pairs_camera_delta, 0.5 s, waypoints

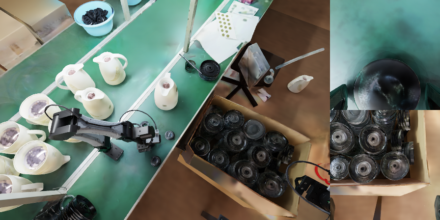R 526 280 588, 26 2 97, 85 47 -24, 98. L -93 188 953, 34 38 86, 11 90 -43, 78. Camera 959, 0 -43 -90

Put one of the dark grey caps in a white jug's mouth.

R: position x=+0 y=+0 z=+0 | L: position x=+3 y=-2 z=-4 rotation rx=+0.2 ry=+0.6 rz=+0.3 grip=-26
